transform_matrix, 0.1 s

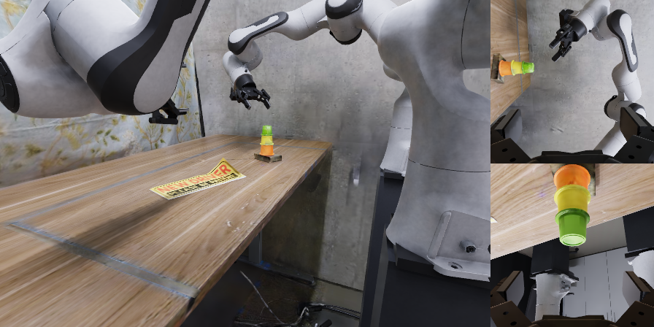R 527 -259 204, -64 44 -63, -57 -82 0, 85. L 498 259 266, 2 -100 0, 1 0 100, 85. Camera 119 753 254, 41 -88 -25, -91 -42 0
right matrix: 0.518 -0.570 -0.638 0.527 -0.359 -0.822 0.443 -0.259 -0.777 -0.001 -0.630 0.204; gripper: 0.085
left matrix: 1.000 0.007 0.016 0.498 0.016 -0.002 -1.000 0.259 -0.007 1.000 -0.003 0.266; gripper: 0.085

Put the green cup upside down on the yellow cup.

right matrix: 0.506 -0.576 -0.642 0.530 -0.362 -0.818 0.448 -0.260 -0.783 0.006 -0.622 0.203
left matrix: 1.000 0.007 0.016 0.498 0.016 -0.002 -1.000 0.259 -0.007 1.000 -0.002 0.266
